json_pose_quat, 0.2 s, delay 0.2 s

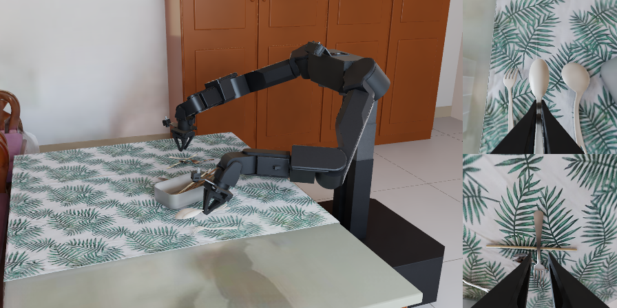R 516 -326 56, 8 -11 -99, -77 -64 1, 27. L 598 257 48, 52 3 -85, 1 -100 -3, 8. Camera 1042 1681 782, -33 -88 -34, -94 35 0
{"right": {"position": [0.516, -0.326, 0.056], "rotation": [0.034, 0.902, -0.425, 0.059], "gripper": 0.027}, "left": {"position": [0.598, 0.257, 0.048], "rotation": [0.016, -0.963, -0.001, -0.269], "gripper": 0.008}}

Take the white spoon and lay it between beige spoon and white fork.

{"right": {"position": [0.519, -0.326, 0.056], "rotation": [0.033, 0.903, -0.424, 0.065]}, "left": {"position": [0.598, 0.257, 0.046], "rotation": [0.011, -0.964, -0.002, -0.266], "gripper": 0.000}}
